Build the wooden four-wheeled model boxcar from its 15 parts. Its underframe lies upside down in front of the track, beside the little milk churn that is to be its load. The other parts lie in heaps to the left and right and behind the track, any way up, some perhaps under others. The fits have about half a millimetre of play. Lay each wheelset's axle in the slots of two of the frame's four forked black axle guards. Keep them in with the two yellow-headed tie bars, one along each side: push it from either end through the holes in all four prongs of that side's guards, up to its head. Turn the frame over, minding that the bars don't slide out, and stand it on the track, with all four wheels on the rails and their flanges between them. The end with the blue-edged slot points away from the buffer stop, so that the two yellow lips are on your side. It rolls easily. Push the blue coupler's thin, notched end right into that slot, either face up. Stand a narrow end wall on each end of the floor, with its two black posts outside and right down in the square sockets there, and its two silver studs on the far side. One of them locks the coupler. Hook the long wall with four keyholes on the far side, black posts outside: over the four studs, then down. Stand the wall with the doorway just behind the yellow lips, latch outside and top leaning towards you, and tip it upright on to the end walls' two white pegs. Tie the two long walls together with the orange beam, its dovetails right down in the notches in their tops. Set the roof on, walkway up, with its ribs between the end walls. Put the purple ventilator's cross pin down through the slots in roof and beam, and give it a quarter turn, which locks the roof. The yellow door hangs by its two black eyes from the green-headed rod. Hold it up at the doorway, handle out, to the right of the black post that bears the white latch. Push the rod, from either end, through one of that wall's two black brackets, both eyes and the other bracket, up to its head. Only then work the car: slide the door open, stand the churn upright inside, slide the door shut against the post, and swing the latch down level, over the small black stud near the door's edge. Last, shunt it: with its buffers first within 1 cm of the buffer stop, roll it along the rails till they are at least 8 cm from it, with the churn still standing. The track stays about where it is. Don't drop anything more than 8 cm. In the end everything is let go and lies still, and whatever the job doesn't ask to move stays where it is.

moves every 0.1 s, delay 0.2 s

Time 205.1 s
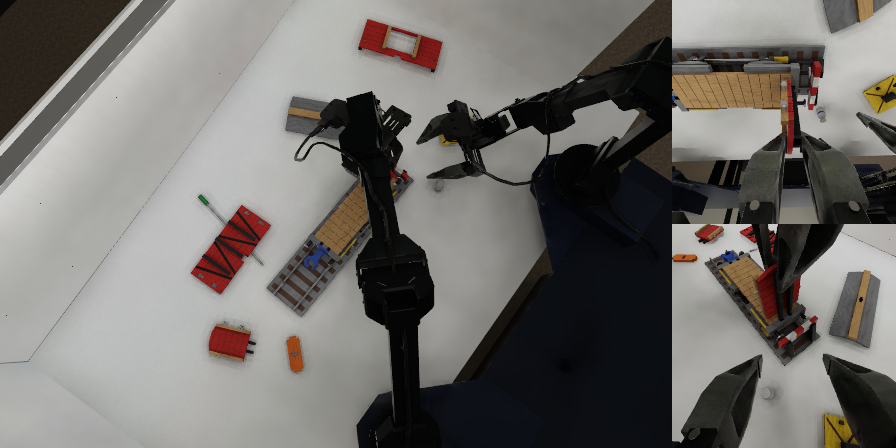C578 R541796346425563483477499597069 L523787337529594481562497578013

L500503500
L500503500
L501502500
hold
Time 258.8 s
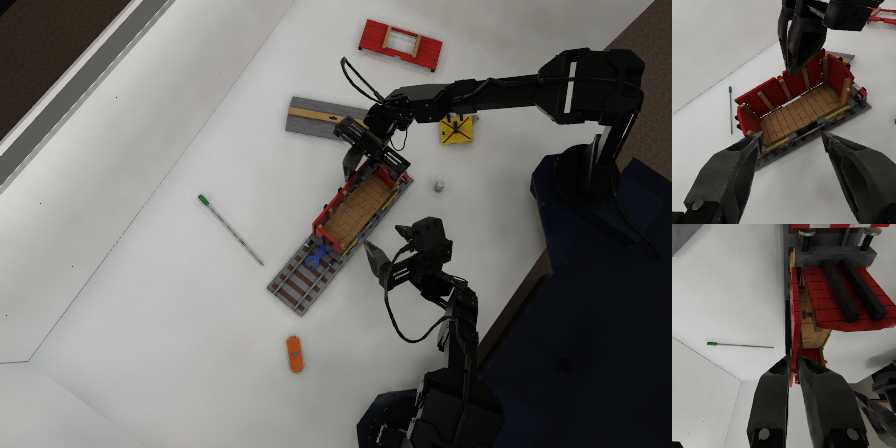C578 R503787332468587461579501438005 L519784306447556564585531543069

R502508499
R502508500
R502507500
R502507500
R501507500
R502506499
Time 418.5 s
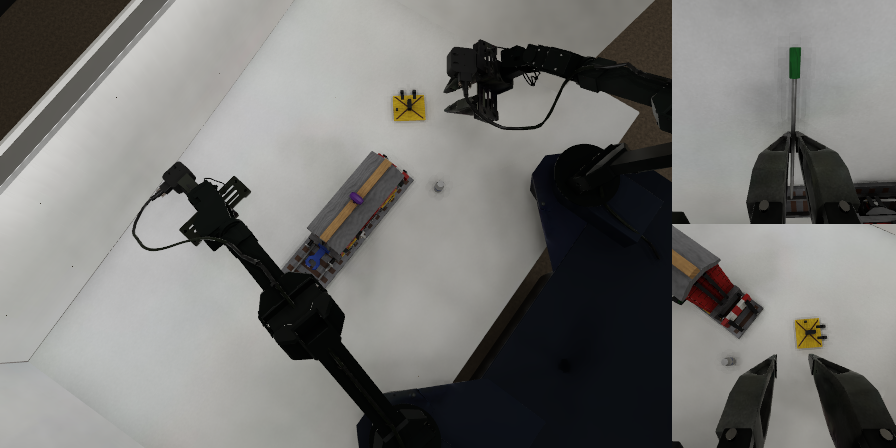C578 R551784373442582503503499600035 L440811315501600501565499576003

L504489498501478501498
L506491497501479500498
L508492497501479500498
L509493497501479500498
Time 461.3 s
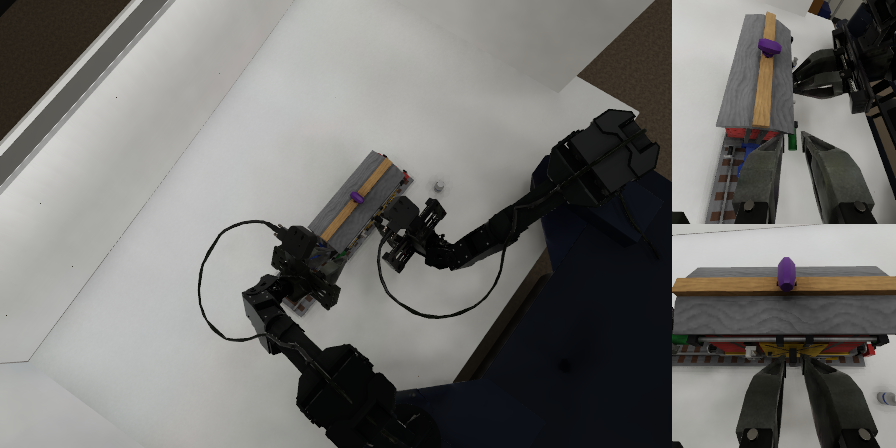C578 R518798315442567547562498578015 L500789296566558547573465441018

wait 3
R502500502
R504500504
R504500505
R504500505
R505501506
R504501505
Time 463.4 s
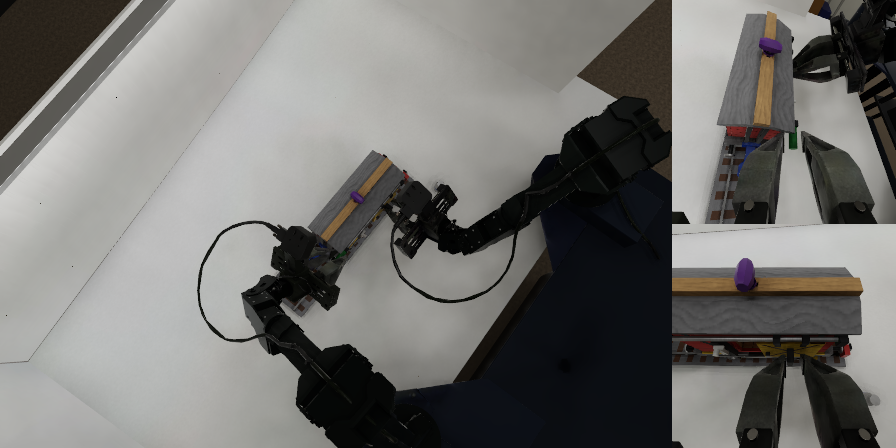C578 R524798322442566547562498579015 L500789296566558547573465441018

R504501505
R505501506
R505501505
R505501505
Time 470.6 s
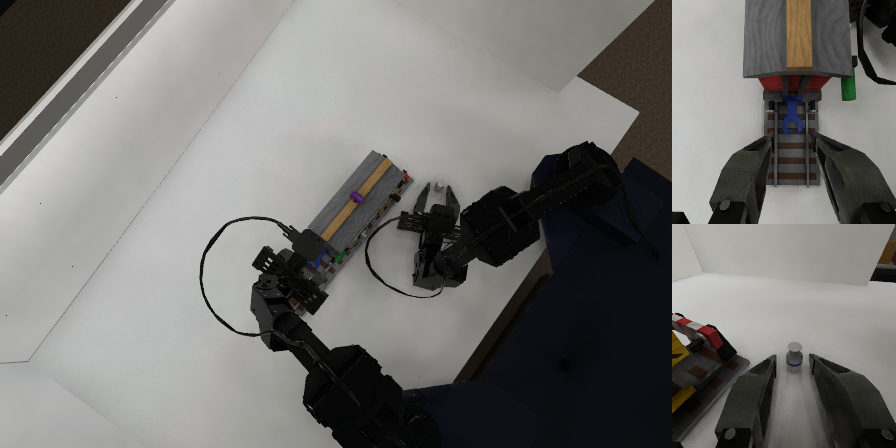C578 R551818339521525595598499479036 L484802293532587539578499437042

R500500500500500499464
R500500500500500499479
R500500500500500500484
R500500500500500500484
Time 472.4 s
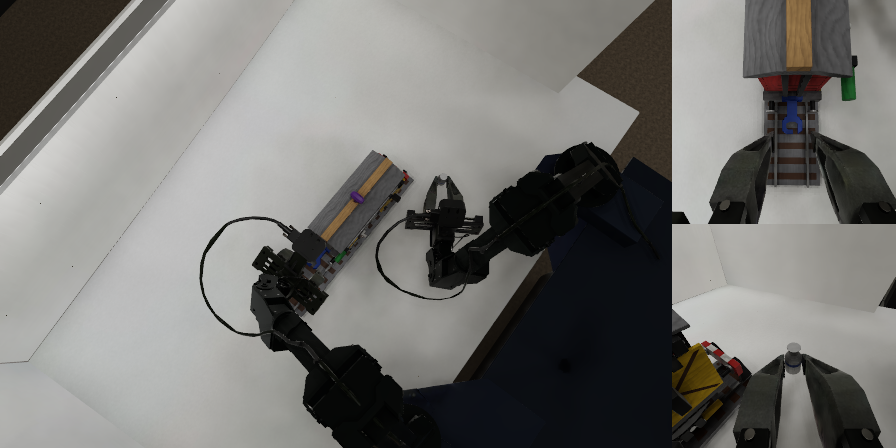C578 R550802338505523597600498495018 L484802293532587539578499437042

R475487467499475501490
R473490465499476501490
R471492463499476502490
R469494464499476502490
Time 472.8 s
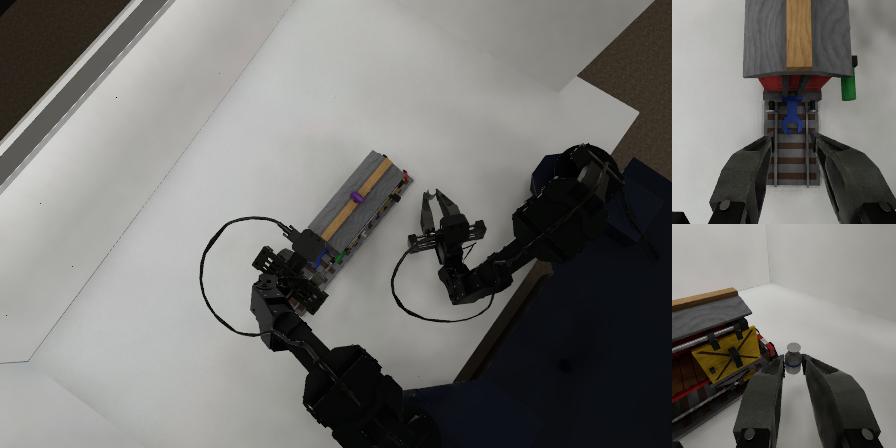C578 R542797327474524594596497527018 L484802293532587539578499437042

R468496464499475502490
R467498467498475502490
R468500470498476502490
R478500480499483501490
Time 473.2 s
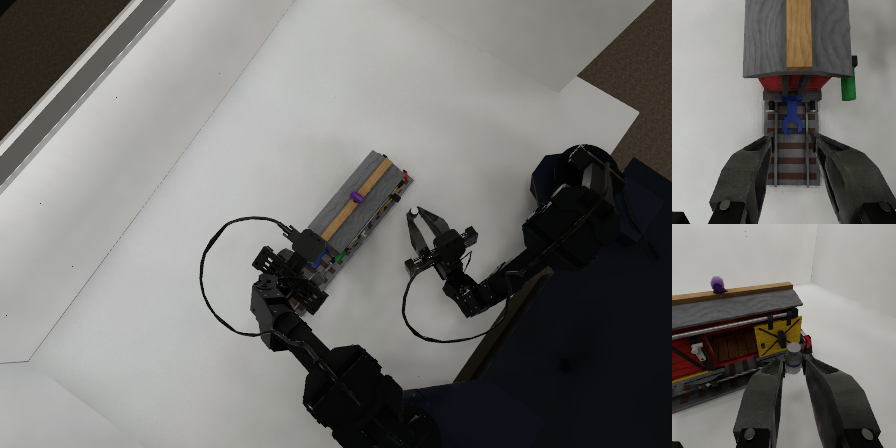C578 R533797318452523585587497550018 L484802293532587539578499437042

R481502486499484501490
R482504490500483501490
R484504493499485501490
R487504498499490500490
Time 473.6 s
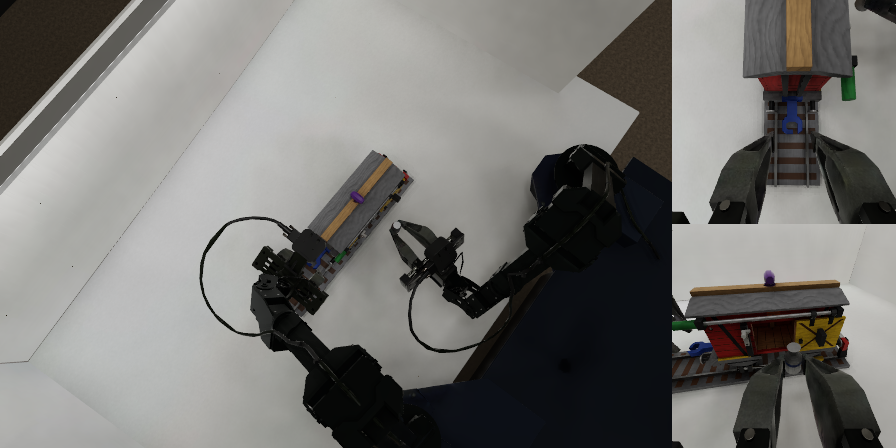C578 R524798311432524569571498570018 L484802293532587539578499437042

R489504502500494500490
R491504503500495501490
R492504503499496501490
R493504503499496500490
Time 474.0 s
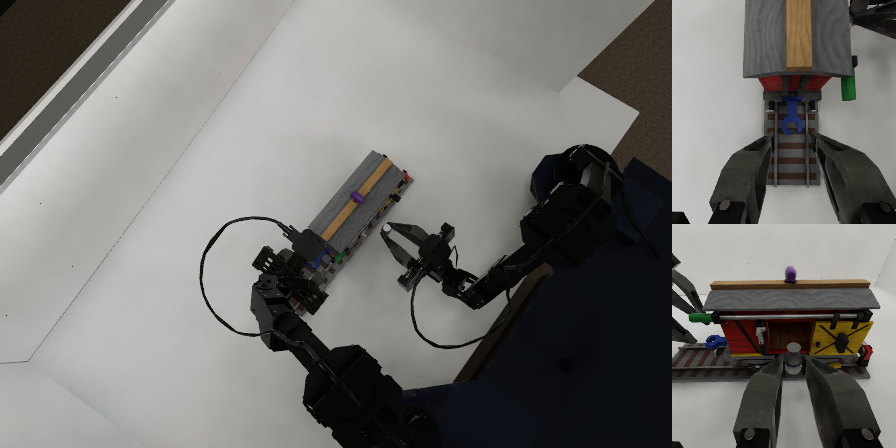C578 R520799311426524562564498577018 L484802293532587539578499437042

R493504503499497500490
R493504503500497500490
R495503501
R497502500
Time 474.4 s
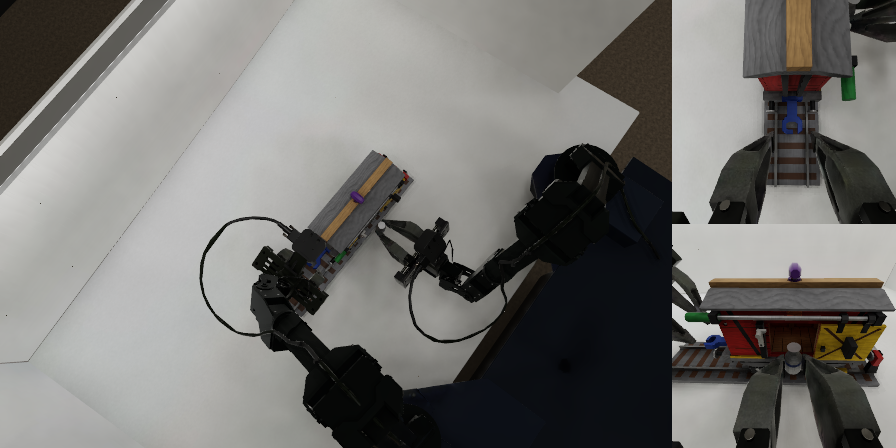C578 R518800313424525560561498579018 L484802293532587539578499437042

hold
hold
hold
L502505503
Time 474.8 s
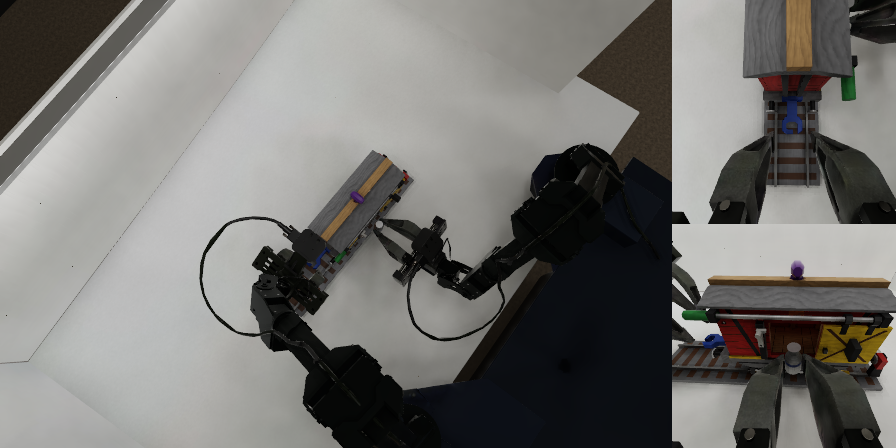C578 R518801313423525559560497580018 L484802293532587539578499437042

L505510504
L505511504
L505511503
L504510502
L503509502
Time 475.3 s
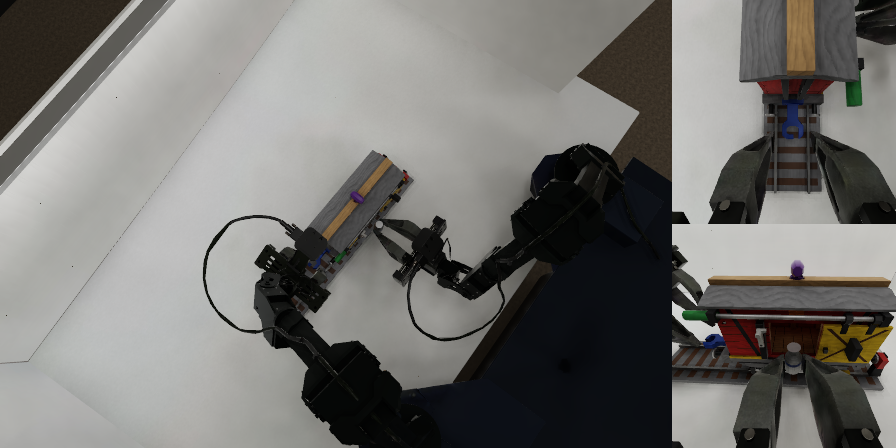C578 R518801313423525559560498580018 L485805295532587539578499438042

L503509503
L503509503
L503509504
L502507502
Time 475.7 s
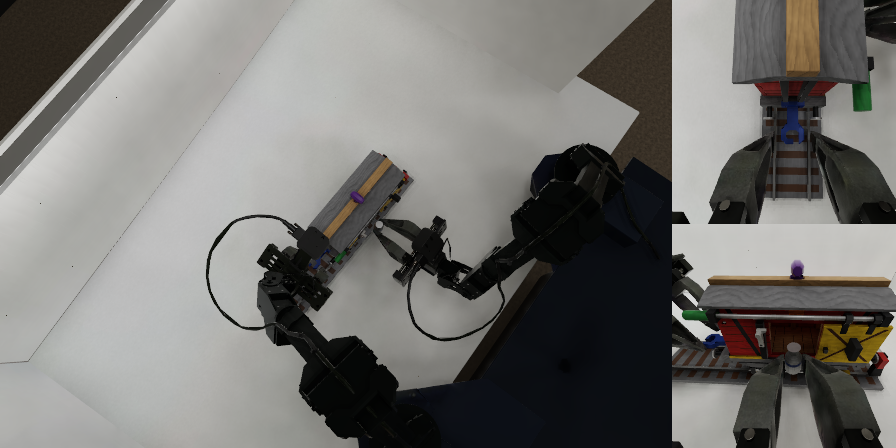C578 R518801313423525559560498580018 L486807295532587539578499438042

L501504501
L500502501
L500502500
hold
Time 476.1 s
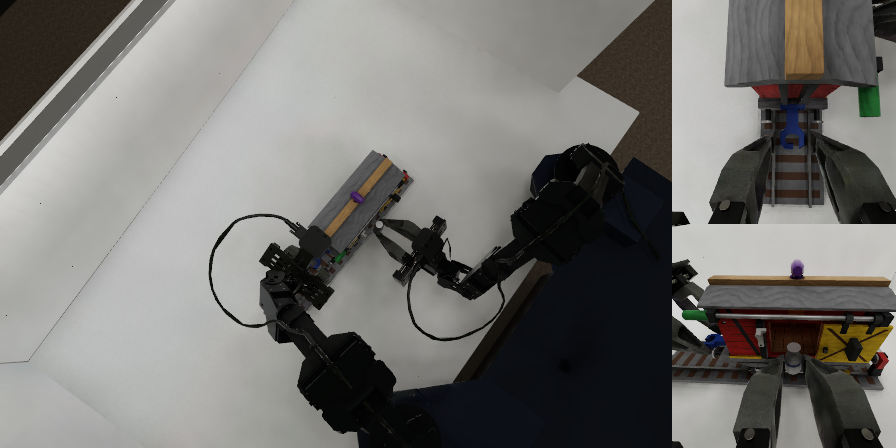C578 R518801313423525559560498580018 L487809296532587539578499438042

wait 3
L500500501500501499460
L500500501500500499460
L500500501500500500472
L499500501500500500474
L499500501500500500474
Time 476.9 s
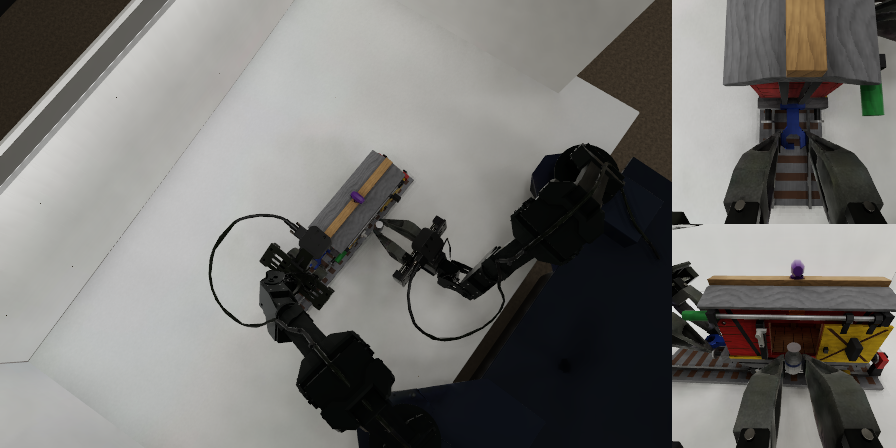C578 R518801313423525559560498580018 L487809296533586538578498437027

L499500501500500500474
L500500500
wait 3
R498499501499501501490
R496498503498502500490
R495498505498503500490
R494498506498503500490
R493498505
R492498504
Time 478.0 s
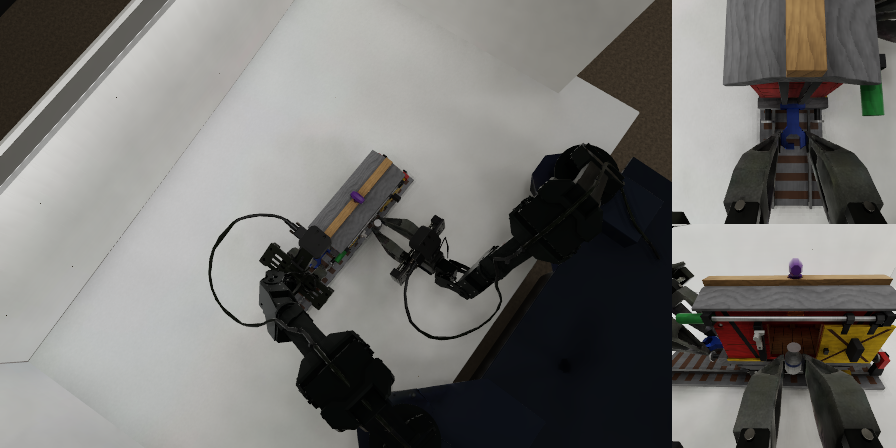C578 R516802314424526560562499578018 L487809296533586538578498437027

R493497503
R493498504
R493498504
R494498504
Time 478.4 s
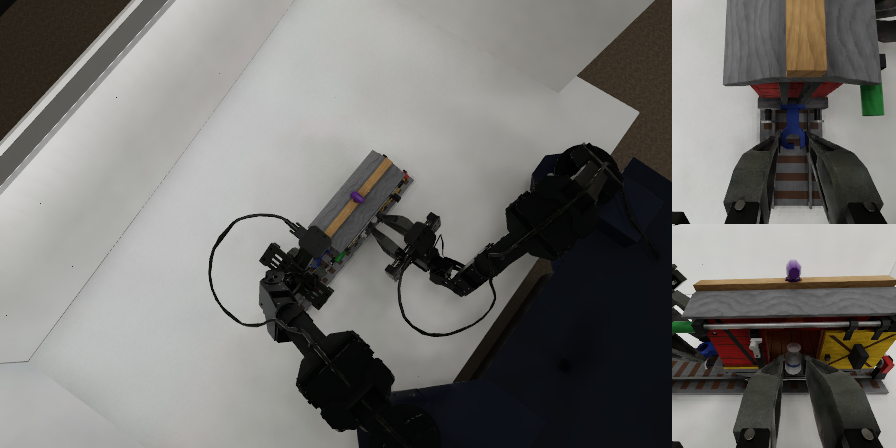C578 R515802316425526561563500578018 L487809296533586538578498437027

R494498504
R492498504
R493498503
R493499504
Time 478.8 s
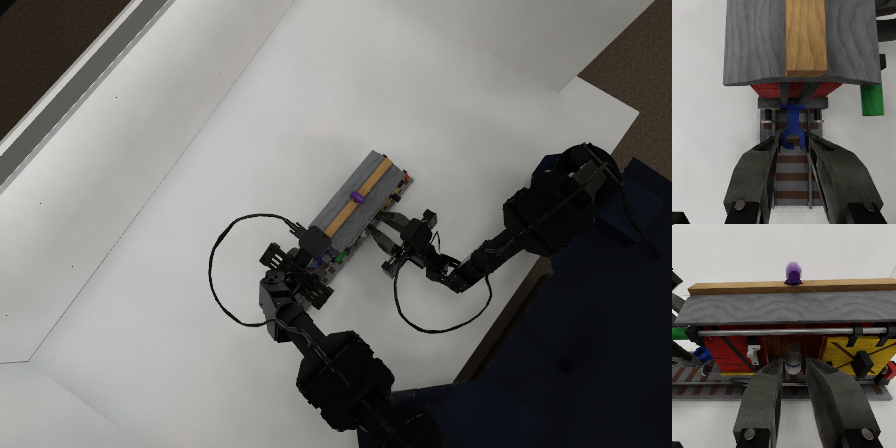C578 R513802317425526561563500578018 L487809296533586538578498437027

R493499503
R494499504
R496501503
R496502502
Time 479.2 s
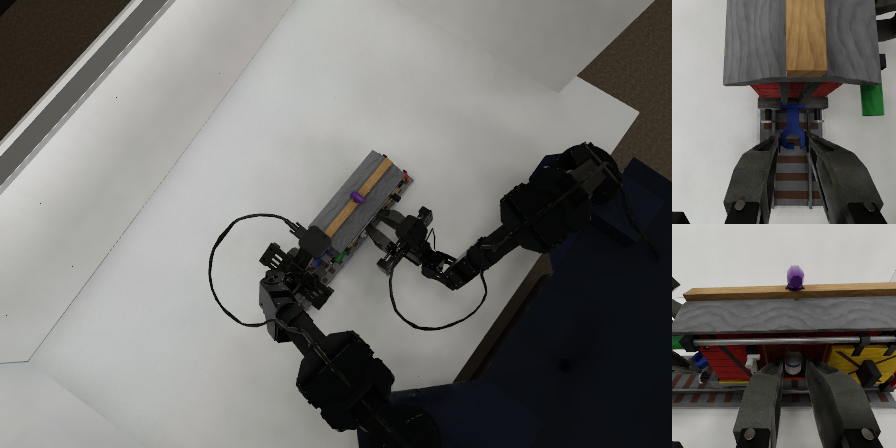C578 R511801319425526561563500578018 L487809296533586538578498437027

R497502501
R498503500
R499502500
hold
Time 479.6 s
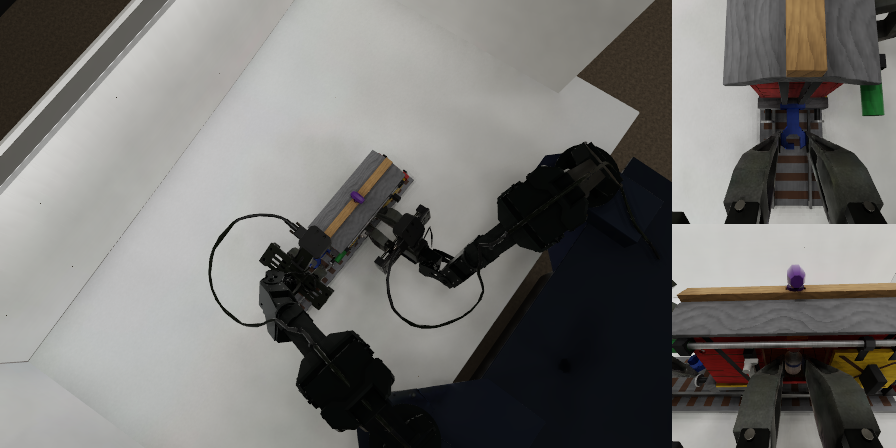C578 R510802320425526561563500578018 L487809296533586538578498437027

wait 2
R500501499500500501514
R500501499500500501508
R500500500500500500505
R499499500
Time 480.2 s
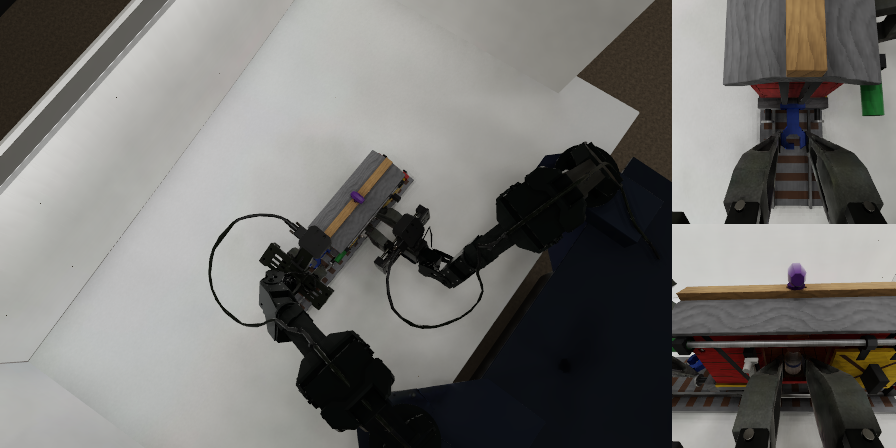C578 R510802320425526561563500578022 L487809296533586538578498437027

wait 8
R511495491
R522491482
R529488476499499499500
R532488475498499497500
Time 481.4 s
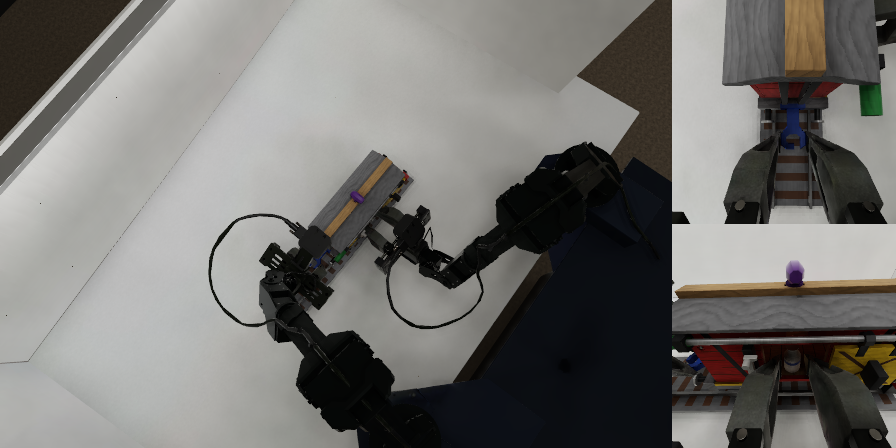C578 R511802319425526561564500577025 L487809296533586538578498437027

R532489492494499491500
R531489506491500487500
R521493511493500490500
R516496515494500491500
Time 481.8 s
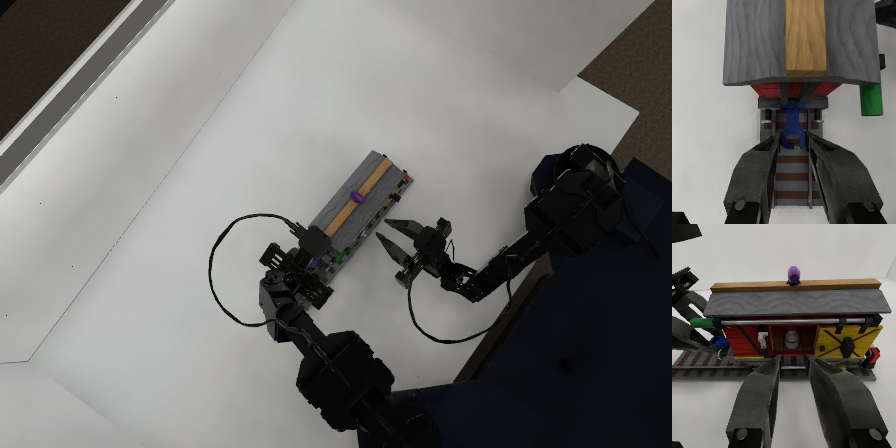C578 R521798312426533559562500578025 L487809296533586538578498437027

R515497518495500491500
R514496519494500492500
R513498516495500493500
R511499513497500494500
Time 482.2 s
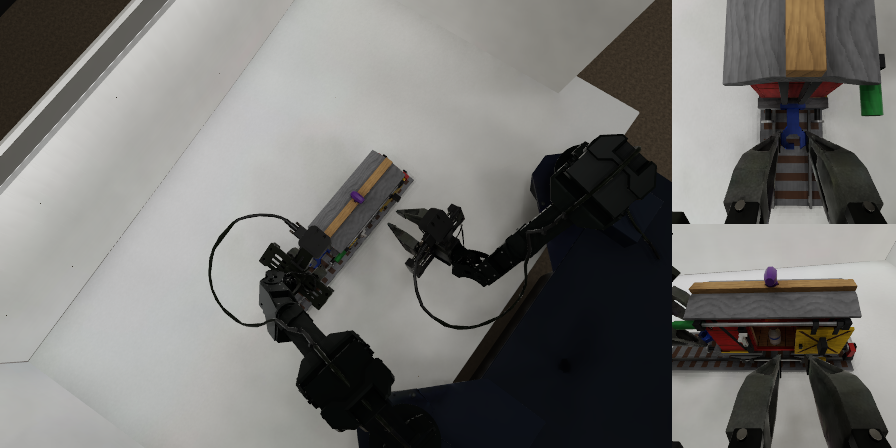C578 R526795317431547555562500578025 L487809296533586538578498437027

R510500511497500493492
R509501510496500493492
R508501510495500493495
R509502510495500492500
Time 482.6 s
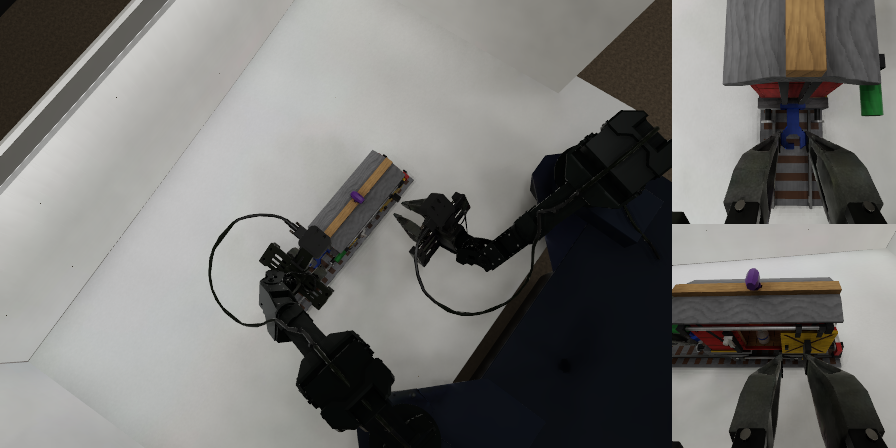C578 R528794320434555552562500578018 L487809296533586538578498437027

R509502510496500492500
R507503507497501494500
R506503504499501497500
R504503503
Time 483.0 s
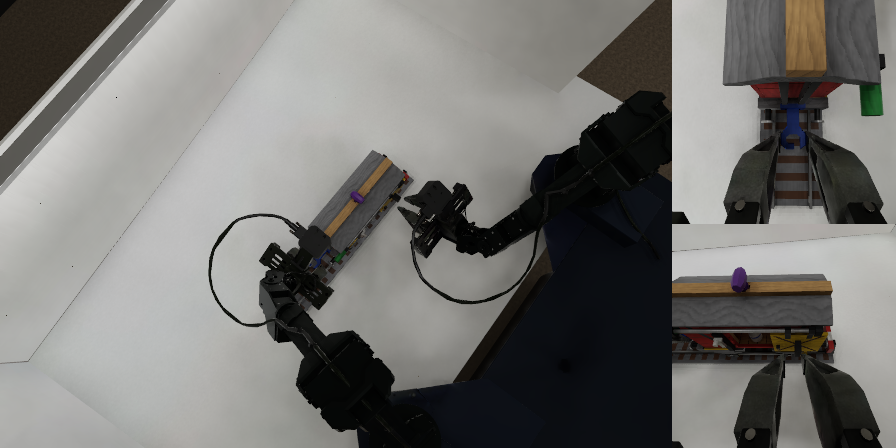C578 R530793323439562549562500578017 L487809296533586538578498437027

R504503502
R504503502
R504503502
R502502502
R501502501
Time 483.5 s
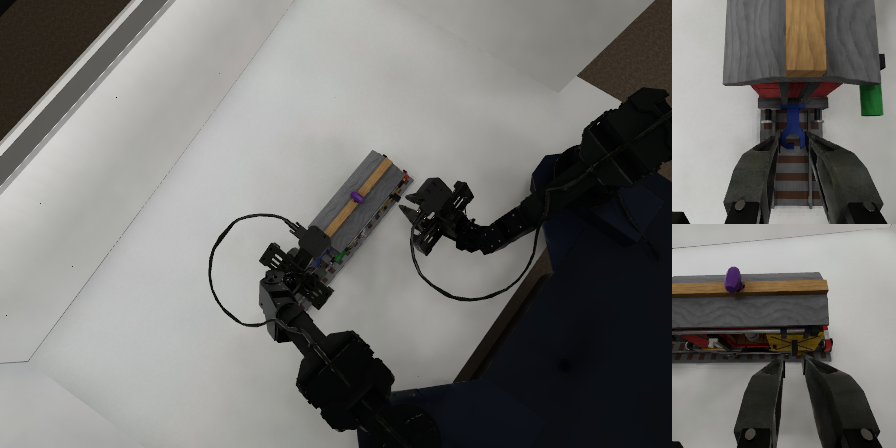C578 R530794324440563549563499578017 L487809296533586538578498437027

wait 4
R498505502
R495507504
R494507505
R495504504
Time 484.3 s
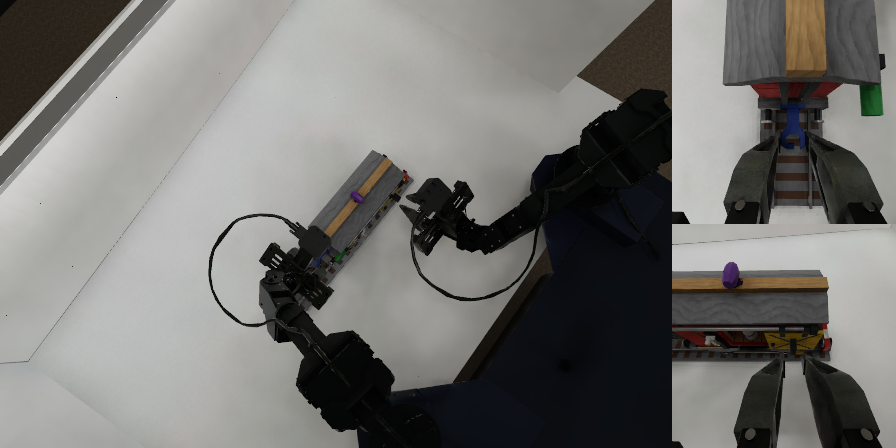C578 R530795324440563549562498578017 L487809296533586538578498437027

R494503502
R493503503
R492504503
R492504503
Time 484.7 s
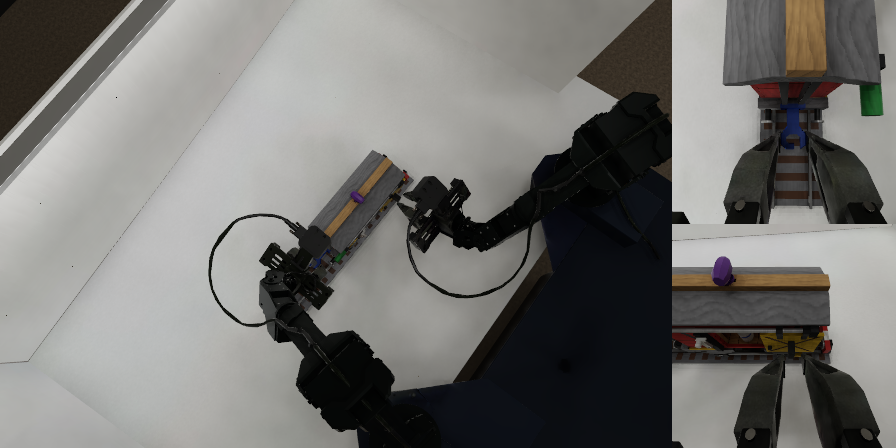C578 R529797326440563549562497578017 L487809296533586538578498437027

R492502501
R493499500
R495498499
R495497498
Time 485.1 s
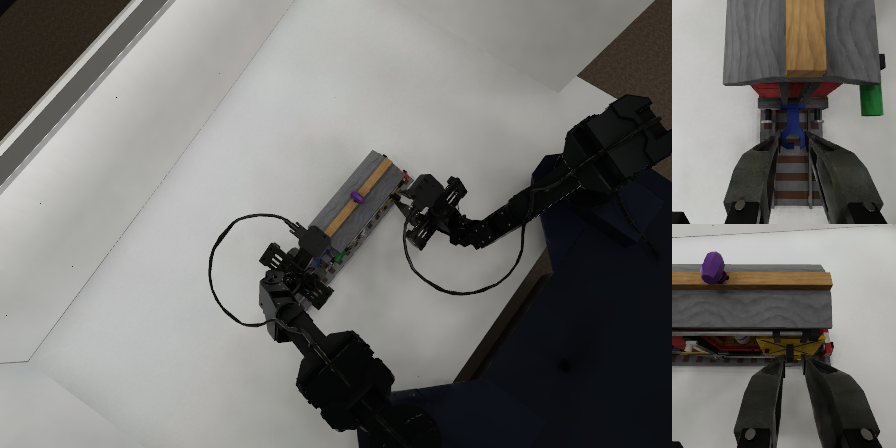C578 R528799327441563550562497578017 L487809296533586538578498437027

R496497498
R496497498
R497498498
R498498499
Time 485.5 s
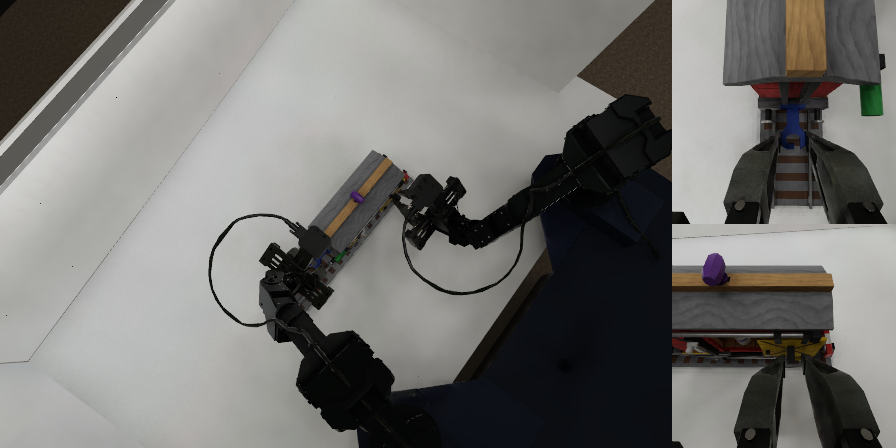C578 R528799327440563549562497578017 L487809296533586538578498437027

hold
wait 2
R498499498
R496499495
R495499494
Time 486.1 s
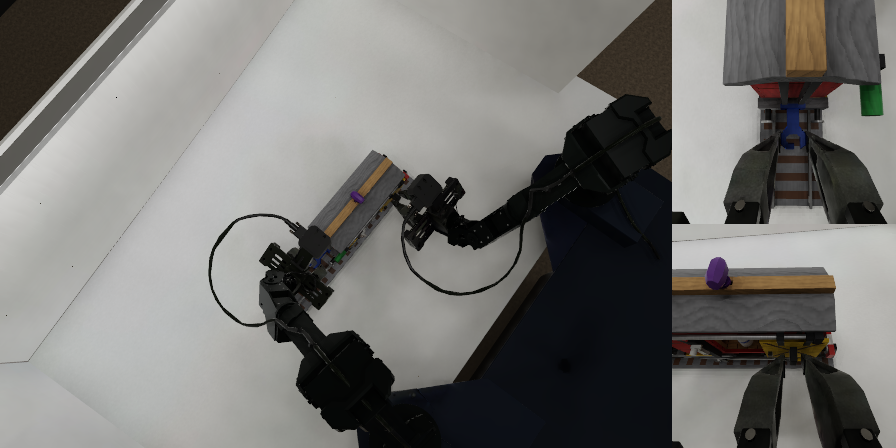C578 R527798327440563549563499578017 L487809296533586538578498437027

R496501494
R496501492
R496501492
R496502492
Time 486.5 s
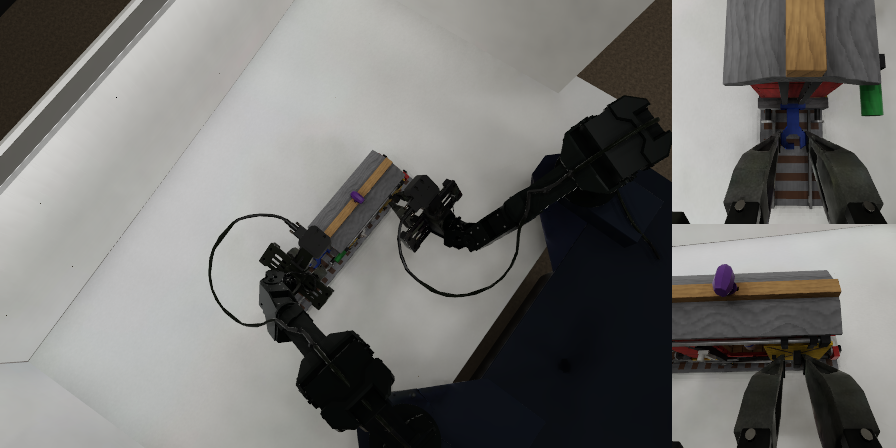C578 R525798325440563550564500577017 L487809296533586538578498437027

R496501491
R496501491
R496501491
R496501492
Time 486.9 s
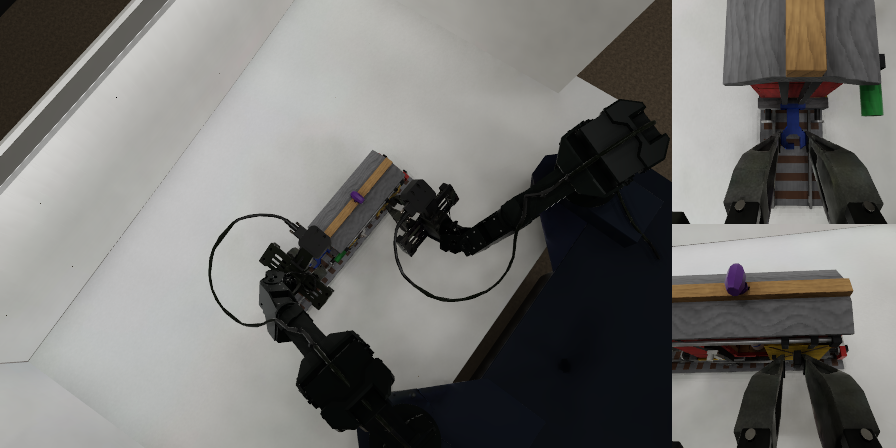C578 R524798323441563550564500577017 L487809296532586538578498437027

R497502493
R496501492
R496501491
R496501491
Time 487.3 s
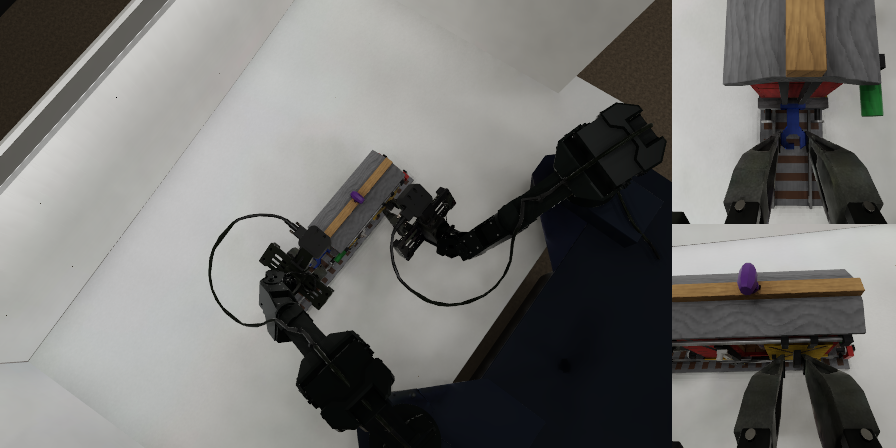C578 R522798322441563550564500577017 L487809296532586538578498437027

R496501491
R495501491
R496501491
R496501491
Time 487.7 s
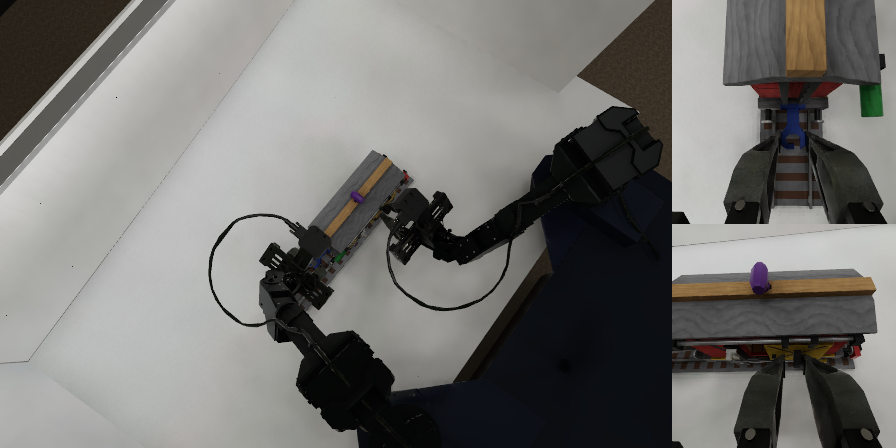C578 R521798320441563550564500577017 L487809296532586538578498437027

R496501491
R496501492
R496500491
R496500491
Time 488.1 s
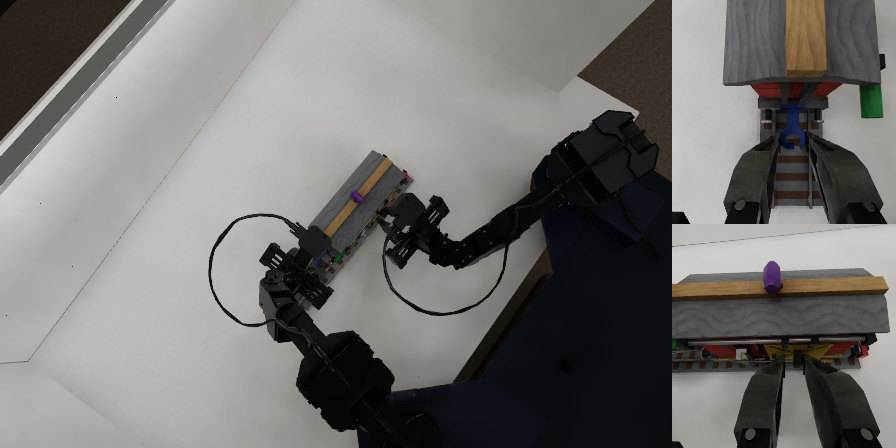C578 R519798317441563550564499577017 L487809296532586538578498437027

R496500491
R496501491
R495501491
R497500492
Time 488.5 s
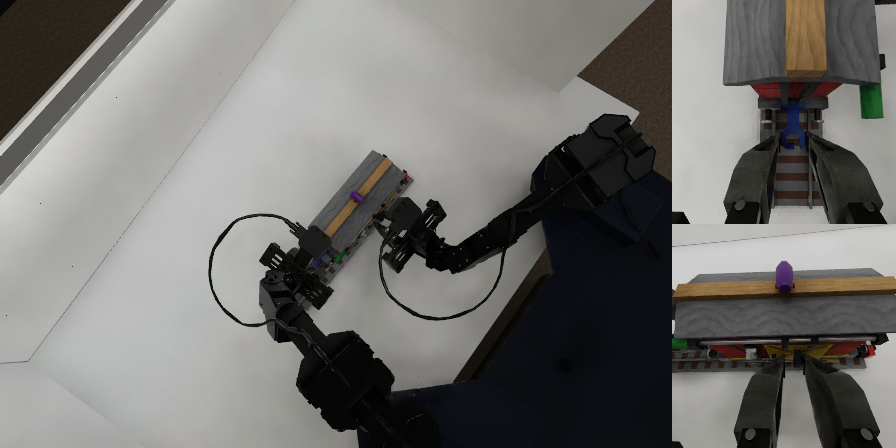C578 R518798316441563550564499577017 L487809296532586538578498437027

R497500493
R497500493
R498501494
R500500495
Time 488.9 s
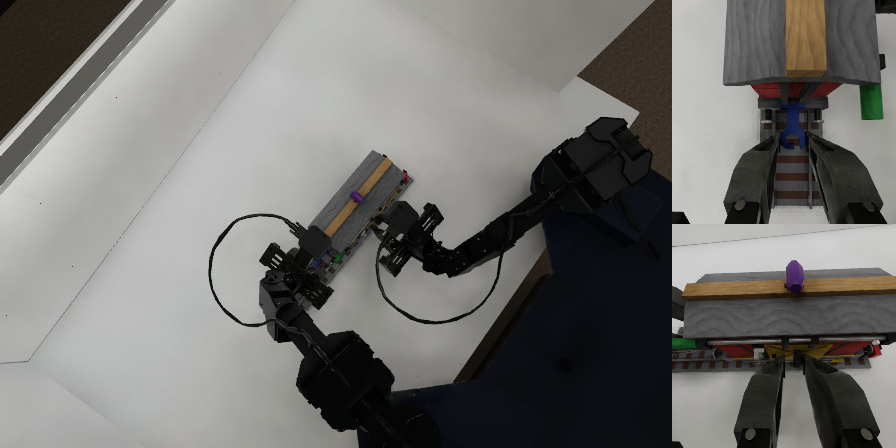C578 R516798314441563550564499577017 L487809296532586538578498437027

R500500496
R500500496
R500500496
R500500497
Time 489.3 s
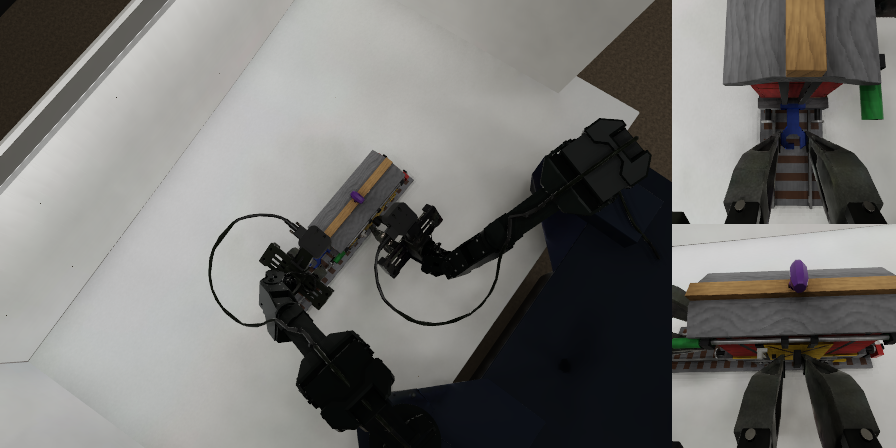C578 R516798314441563550564499577017 L487809296532586538578498437027

R500501497
R500501497
R500500498
hold
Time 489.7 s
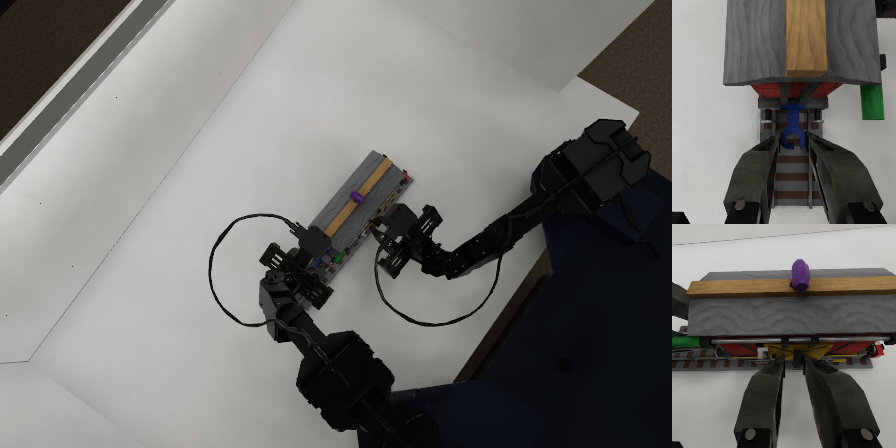C578 R516798313441563550563498577017 L487809296532586538578498437027

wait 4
R503498501
R506497502
R509494499
R511491496
R512489496500500501500
R511489495501500502500
R504493494505501506500
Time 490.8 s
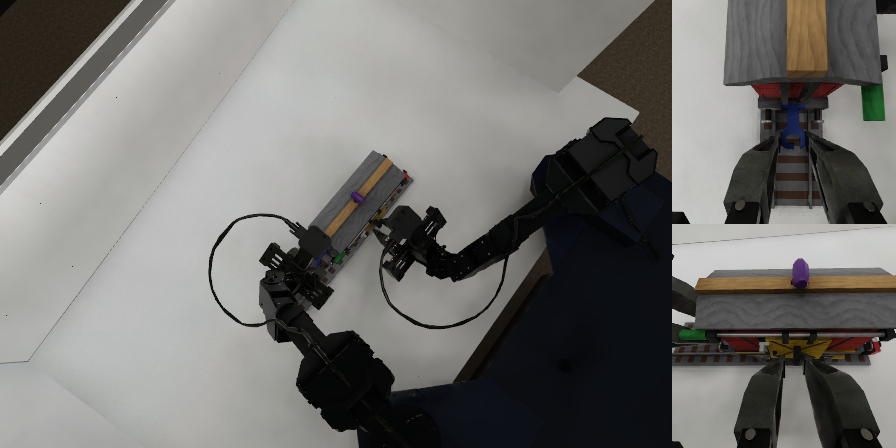C578 R518796312440563549562499578017 L487809296532586538578499437027

R498496495509502511500
R494500496511503513500
R491500496512502514500
R490499495513502514500
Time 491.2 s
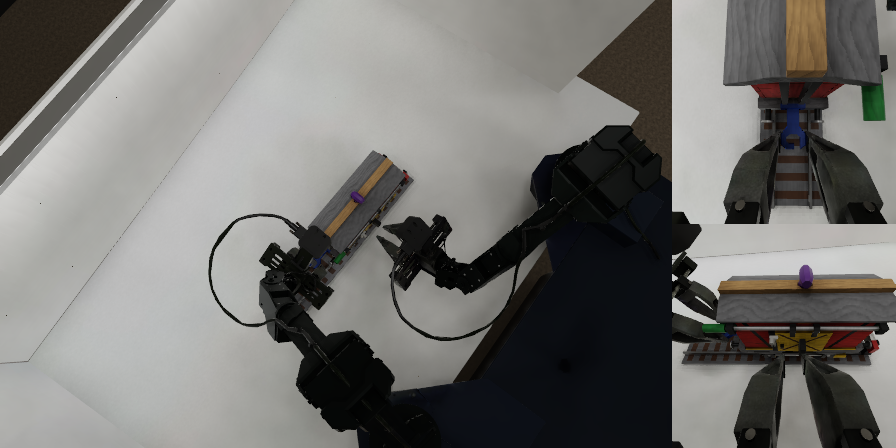C578 R518794307433552553562500579017 L487809296532586538578499437027

R490499496513502515500
R494499499508502510500
R494499500507502509500
R494499500507502509500
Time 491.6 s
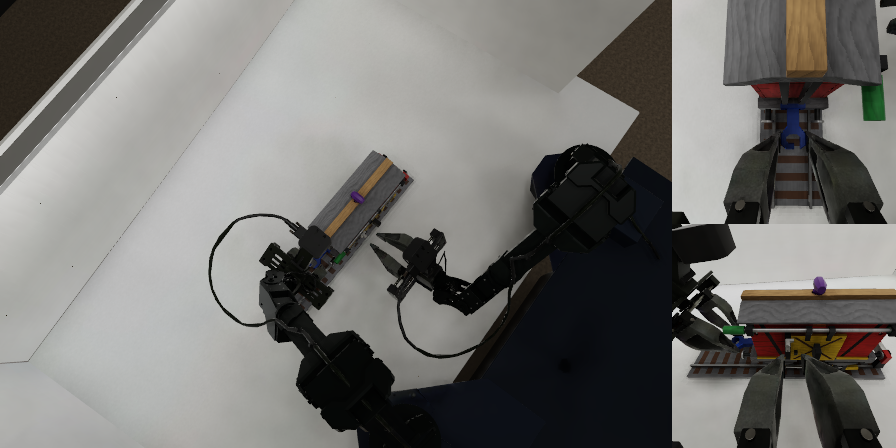C578 R516794304426535558562499579017 L487809296532586538578499437027

R494499500508502509500
R495499499507502509500
R494498499507502509500
R494498499507502510500
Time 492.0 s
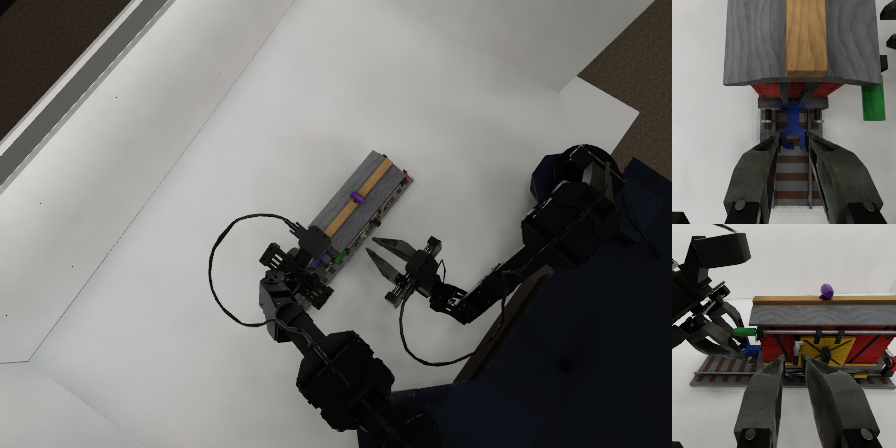C578 R513794302423522560562499579017 L487809296532586538578499437027

R496498501506502508500
R498499503503502504484
R500499505501502502484
R500499506500502501495
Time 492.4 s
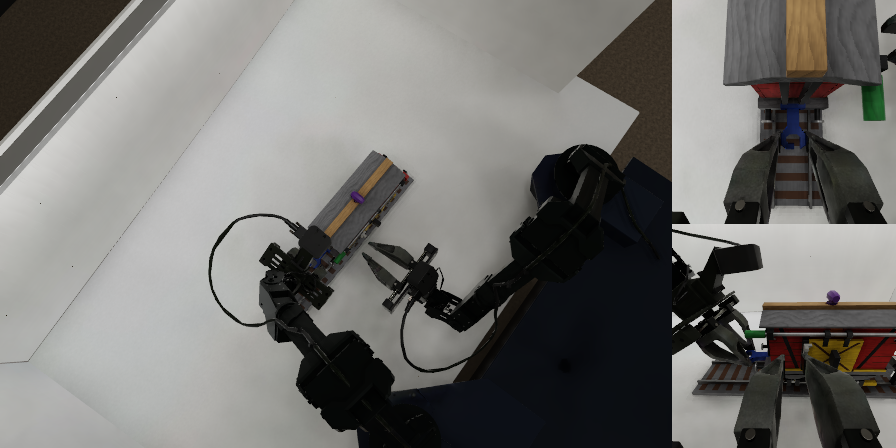C578 R512794300422510562562499579006 L487809296532586538578499437027

R500500506
R500500506
R500500506
R500500505
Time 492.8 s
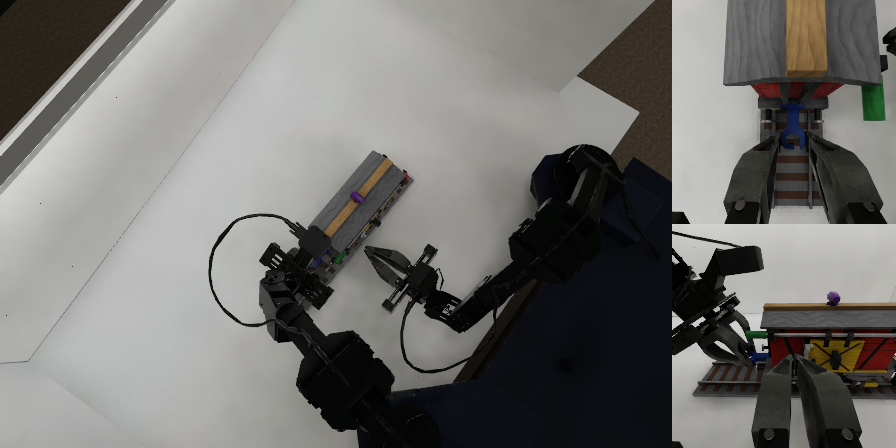C578 R511794300422509562562499578000 L487809296532586538578499437027

R500500504
R500500503
R500500502
hold
